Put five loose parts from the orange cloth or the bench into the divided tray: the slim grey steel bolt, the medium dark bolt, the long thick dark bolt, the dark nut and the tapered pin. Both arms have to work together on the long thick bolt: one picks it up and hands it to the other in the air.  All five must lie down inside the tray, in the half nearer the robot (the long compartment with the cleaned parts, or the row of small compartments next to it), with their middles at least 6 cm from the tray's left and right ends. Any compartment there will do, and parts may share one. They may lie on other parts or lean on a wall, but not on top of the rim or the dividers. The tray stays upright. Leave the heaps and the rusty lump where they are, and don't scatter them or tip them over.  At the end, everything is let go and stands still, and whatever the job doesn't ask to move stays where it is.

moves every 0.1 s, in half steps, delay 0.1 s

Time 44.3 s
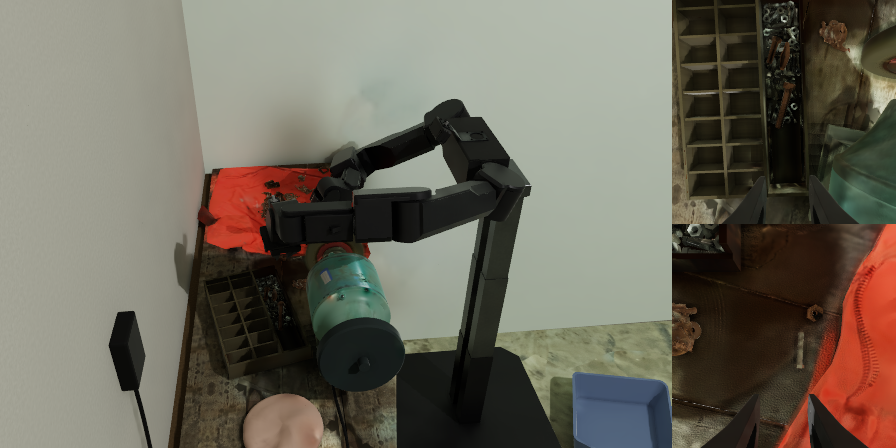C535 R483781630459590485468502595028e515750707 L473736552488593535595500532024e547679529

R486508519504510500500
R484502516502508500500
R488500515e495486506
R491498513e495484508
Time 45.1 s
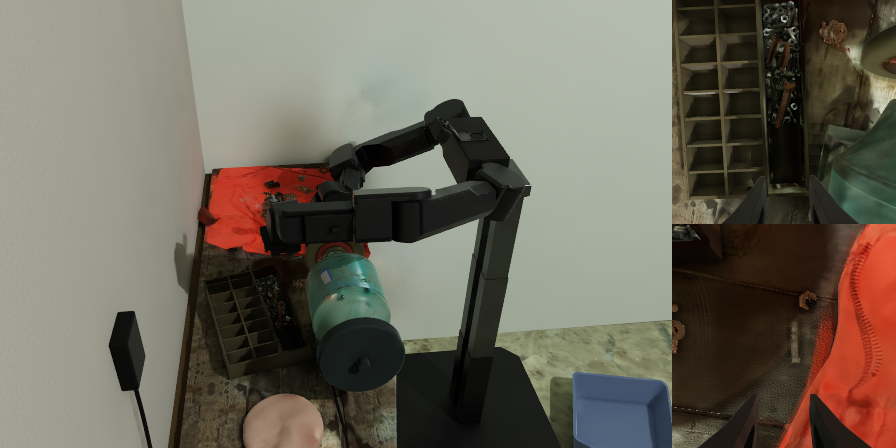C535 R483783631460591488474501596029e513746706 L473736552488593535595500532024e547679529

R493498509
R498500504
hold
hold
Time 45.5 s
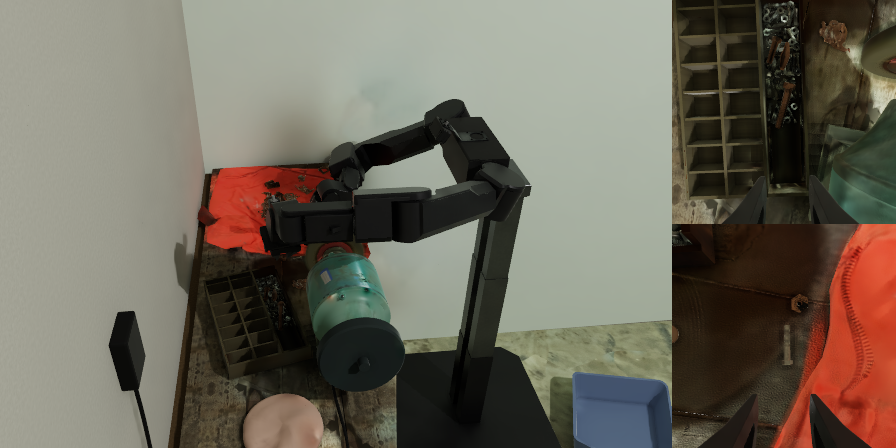C535 R483783632459591489474501597029e513746707 L473736552488593535595500532024e547679529

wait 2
R490512499
R482524498
R474546495500500498500
R473564491e509524493
R479564492499502494500e505516488
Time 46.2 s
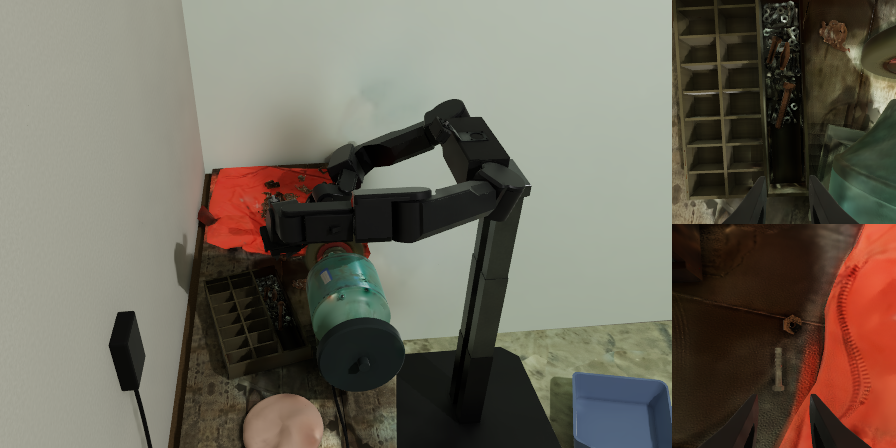C535 R477788633458590489473500596029e514748707 L473736552488593535595500532024e547679529

R481544490
R496532483
R510530483
R514518481
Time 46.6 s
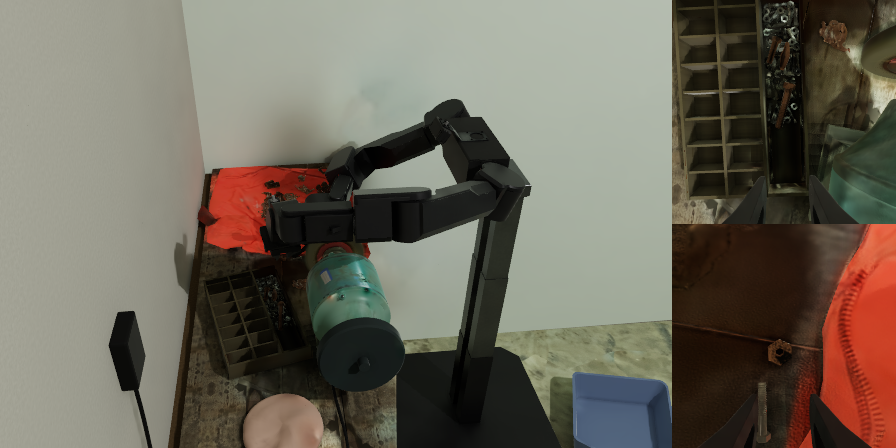C535 R473796634458590491475498597029e515750706 L473736552488593535595500532024e547679529

R512510483
R512508483
R512508483
R512508483
R512508483
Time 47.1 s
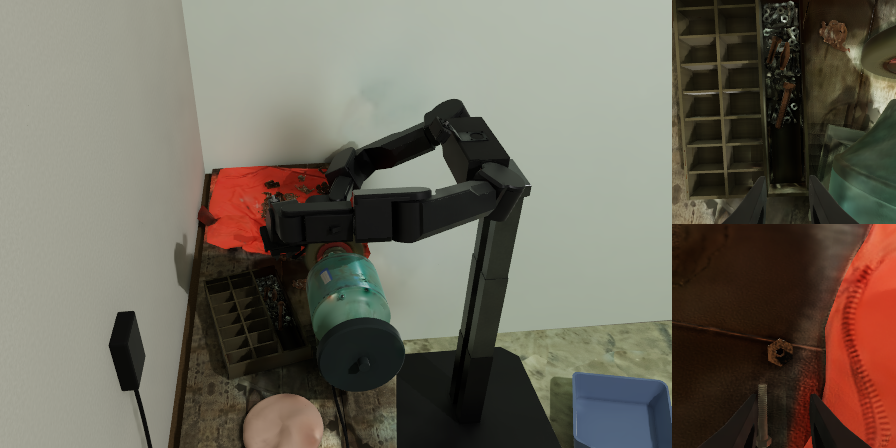C535 R473797633458590491475498597029e515751706 L473736552488593535595500532024e547679529

R510504485
R505500492
hold
hold
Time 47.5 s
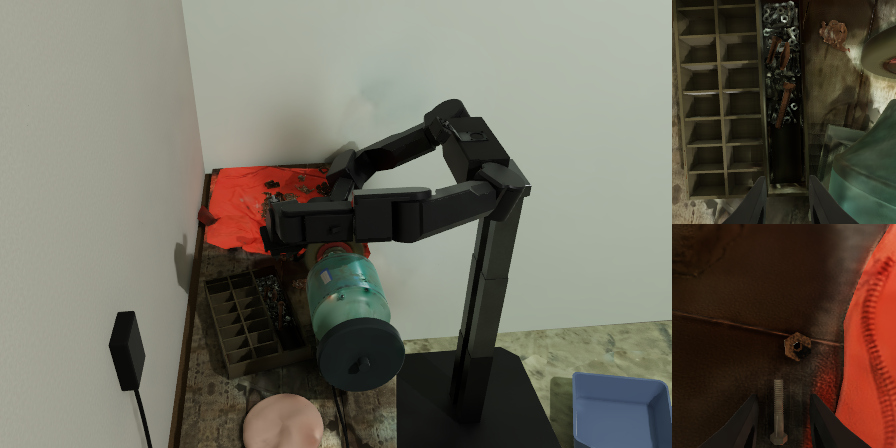C535 R474798632459591489474499596029e515752705 L473736552488593535595500532024e547679529

hold
R500504498
R500510498
R502510500500498500496
R502510502
R504510502
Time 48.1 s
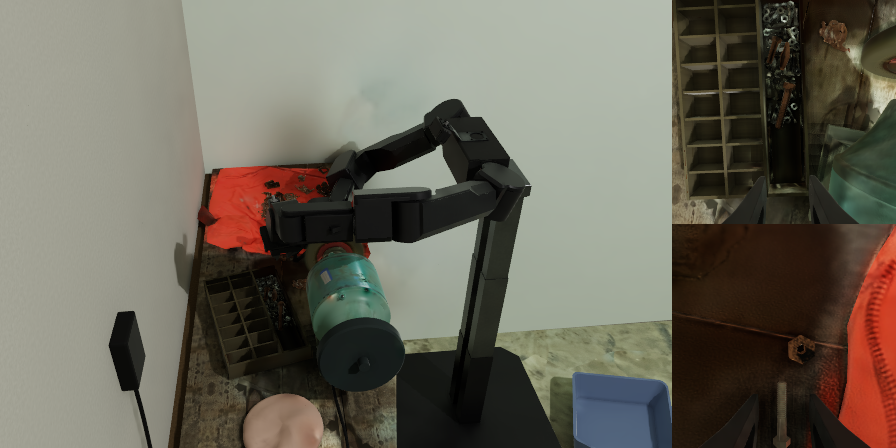C535 R474798631459590488473500596028e516752705 L473736552488593535595500532024e547679529

R504510504
R504510504
R504510504
R502508504502502498473
R502506504502502498473
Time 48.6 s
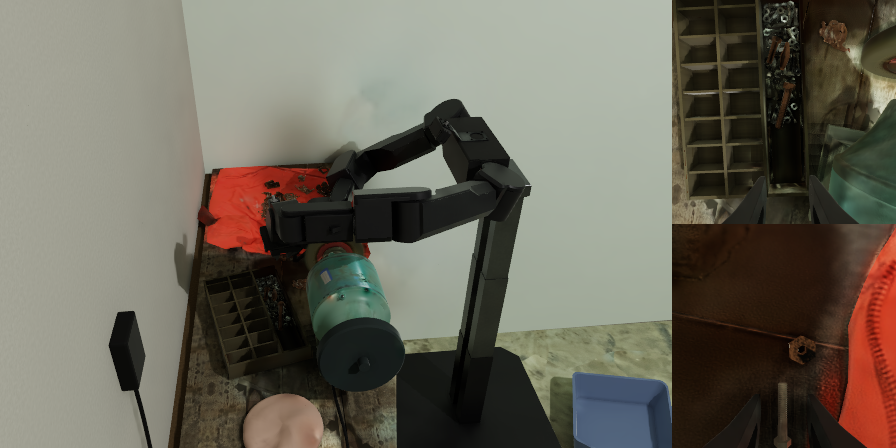C535 R474798631459590488474500596019e516752705 L473736552488593535595500532024e547679529

R502504500502498498488
R504502502
R502500504
R502500504
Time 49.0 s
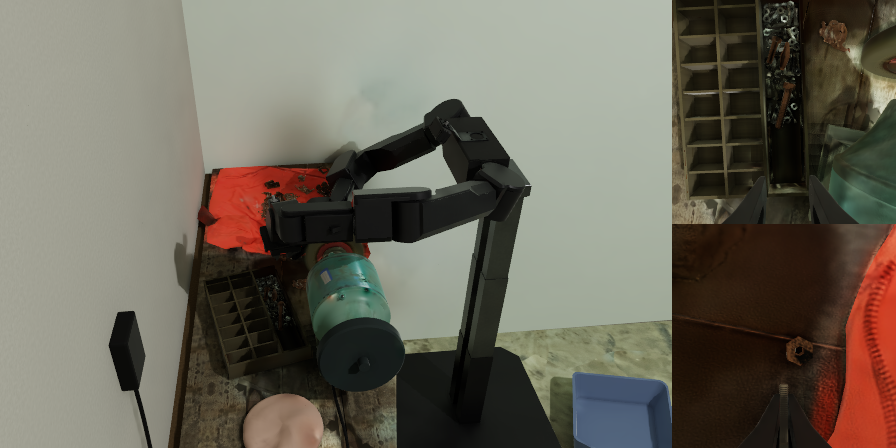C535 R473798631459590488473500596004e516752705 L473736552488593535595500532024e547679529

R502500504
R502500504
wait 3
R502486500
R502472500
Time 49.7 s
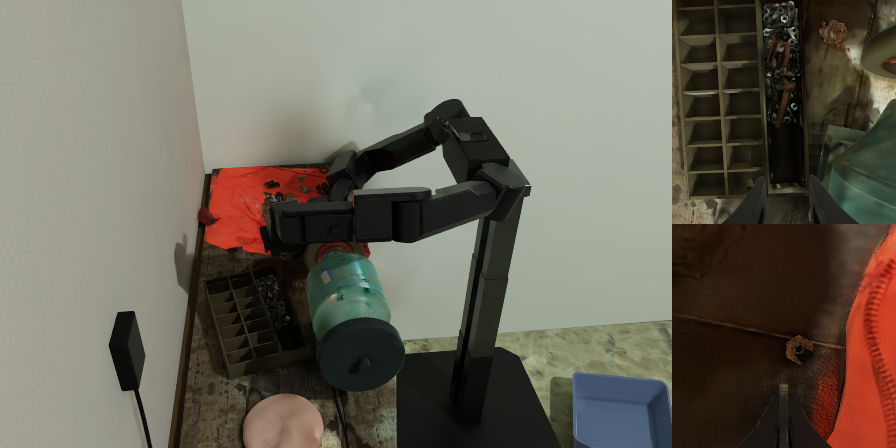C535 R474798631460591489473500596004e515752705 L473736552488593535595500532024e547679529

R496434498
R488400495495498506496
R465390448483478508496
R461414409474462503496e482460484
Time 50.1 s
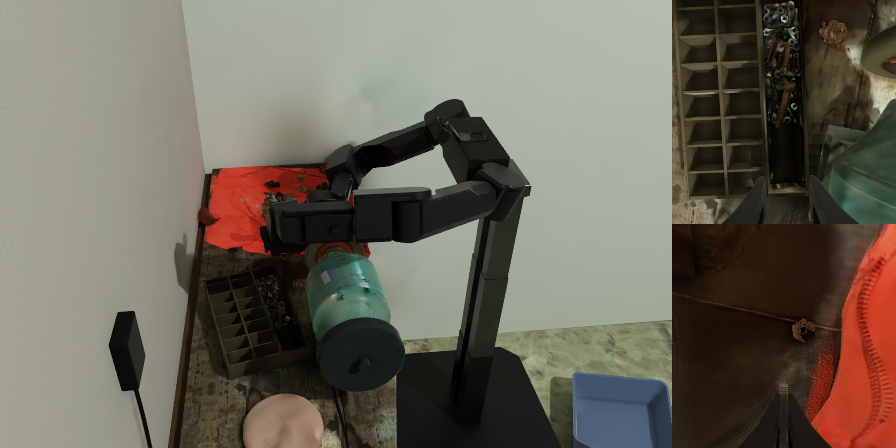C535 R476789629463592487468501595004e513746704 L473736552488593535595500532024e547679529

R457450393470460499496e490486467
R452464382472456501496
R454470384468462495496
R449476398472466495496
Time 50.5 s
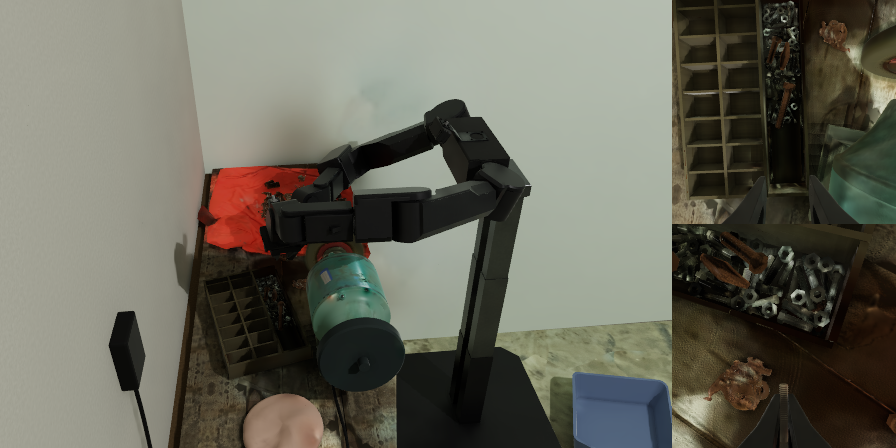C535 R472781606477588458436519574004e511743698 L473736552488593535595500532024e547679529

R447478412476472495496
R448480420480478496496
R461498431484484498496
R468514438488492499496
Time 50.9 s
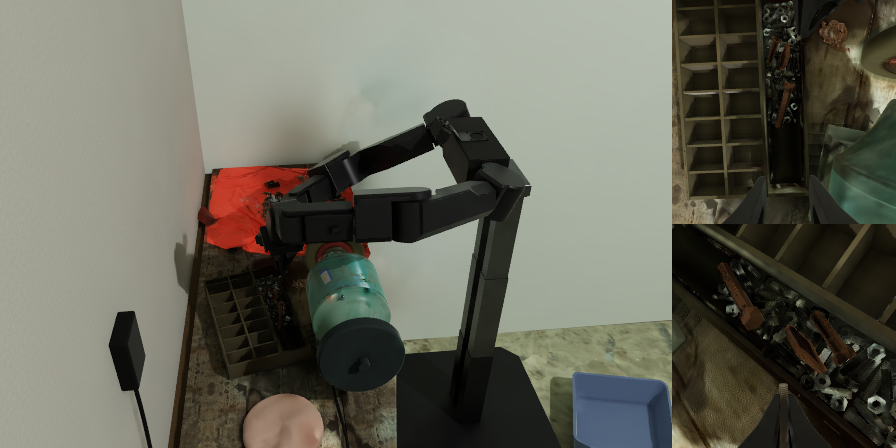C535 R467781587494580441419531551004e510741684 L473736552488593535595500532024e547679529

R481528454494498497496
R486530464
R491518475
R494514483
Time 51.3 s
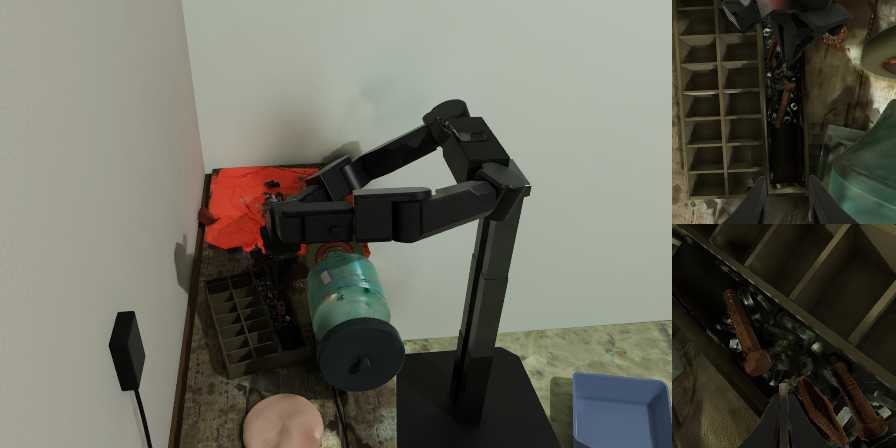C535 R465786579497578437419534547004e510740673 L473736552488593535595500532024e547679529

R493504489
R495500493
R497496494
R497494494
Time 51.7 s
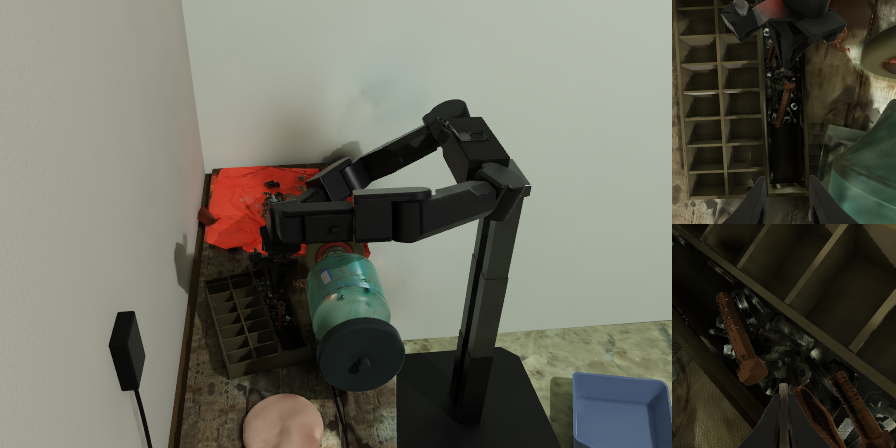C535 R465788578497578437419535547004e511740671 L473736552488593535595500532024e547679529

R497494494
R497494494
R499494494
R498494496
R498496498
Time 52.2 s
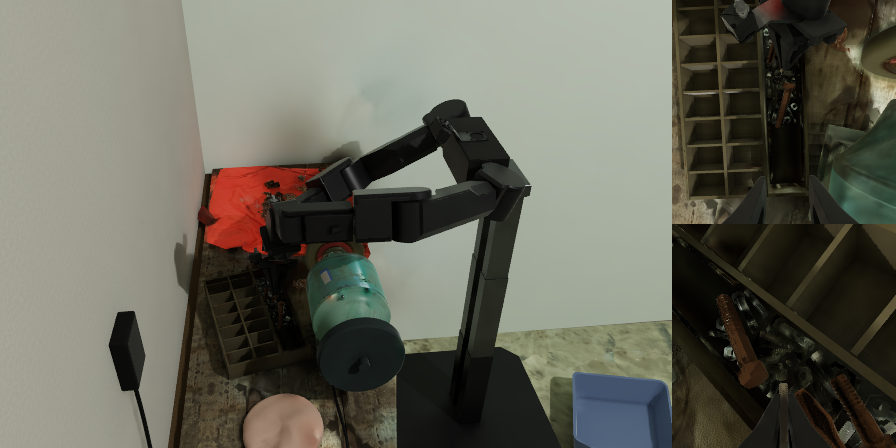C535 R465788577496578437419534547004e511740671 L473736552488593535595500532024e547679529

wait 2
R498498500498500500514
R498498500498500500512
R498500502500500500509
R500498500
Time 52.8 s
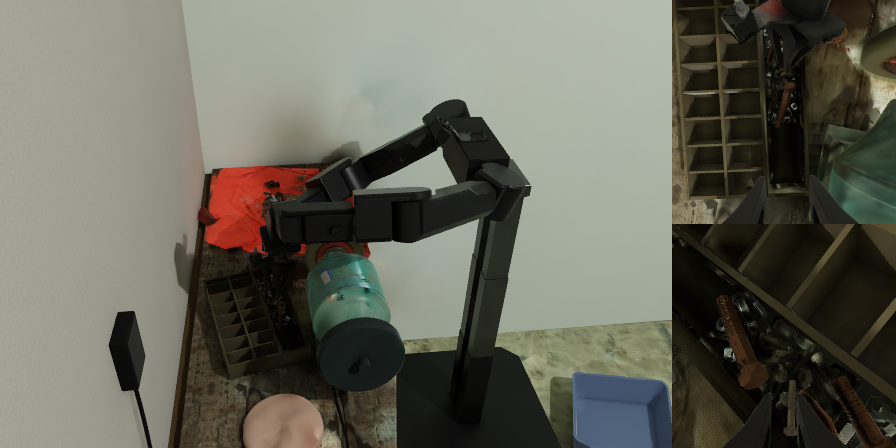C535 R465788577496578437419534547014e511740671 L473736552488593535595500532024e547679529

hold
hold
R499482510502498502500
R496466522504498502500
R495442562509494509500
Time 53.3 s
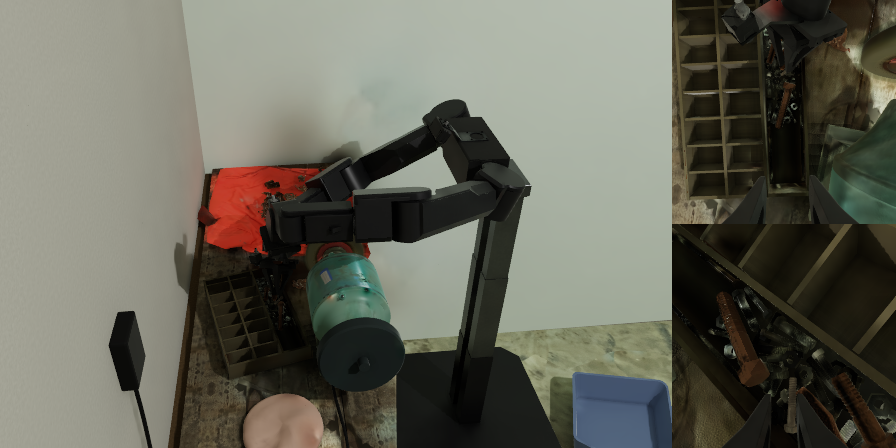C535 R466788577497579438418534547014e511740673 L473736552488593535595500532024e547679529

R485424605512494515500
R489440640514494520500
R508468648516492518500
R525486643516488516500
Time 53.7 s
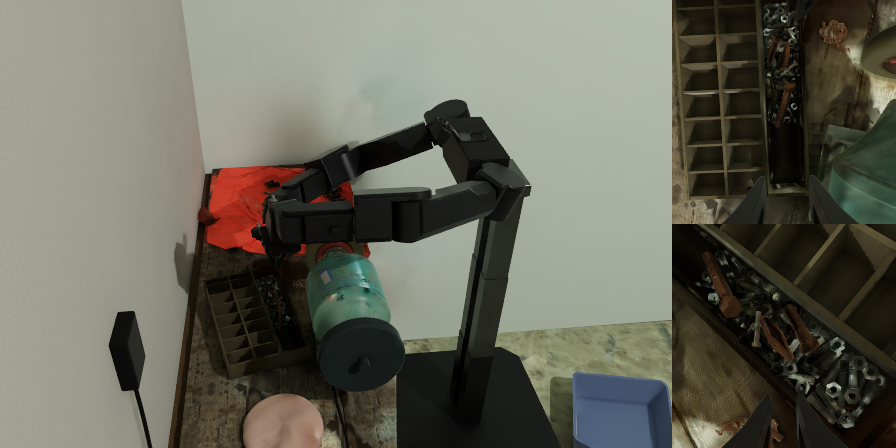C535 R464777598492584446415522547014e508736691 L473736552488593535595500532024e547679529

R529496642516488516500
R528504634517490512500e530502618
R527506626515492510500e533500606
R522520591511494507516
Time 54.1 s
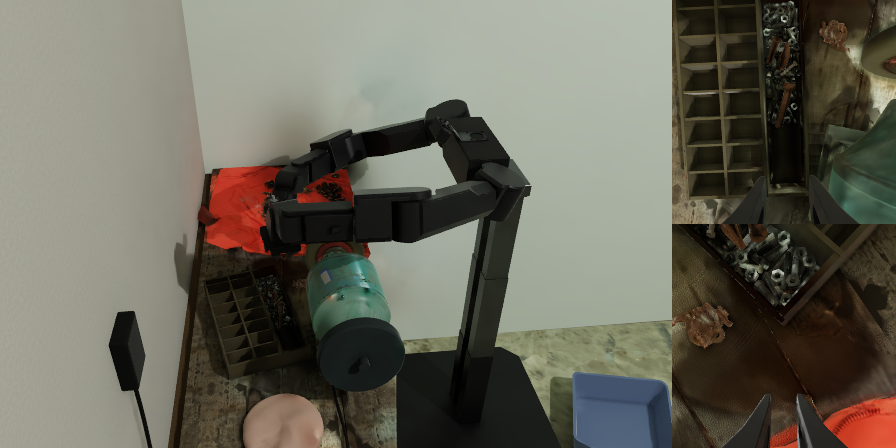C535 R467775626486589456410508544014e512735715 L473736552488593535595500532024e547679529

R512528574511494509516
R508534537508496505518
R508538519506498501511
R509528509504498500506
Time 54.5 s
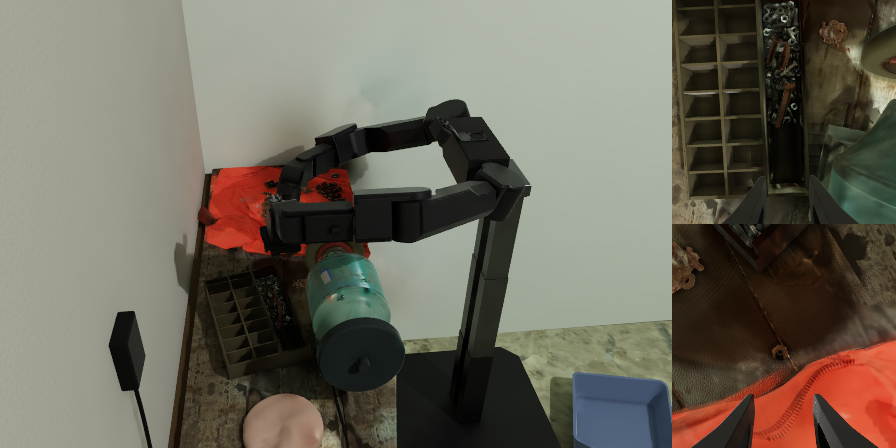C535 R468779637482590460409500541038e515736724 L473736552488593535595500532024e547679529

R505516509
R505510509
R505510509
R505510507
R505510509
R503508506
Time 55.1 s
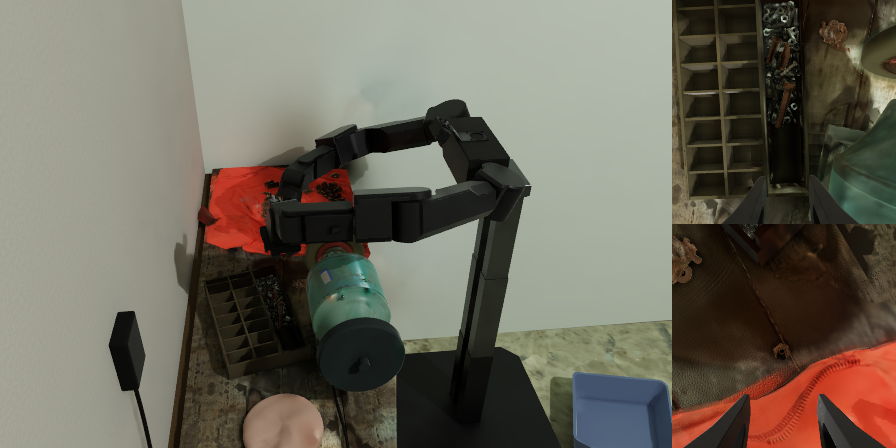C535 R468780637482590461409500541038e515736724 L473736552488593535595500532024e547679529

R501504506
R502502504
hold
hold
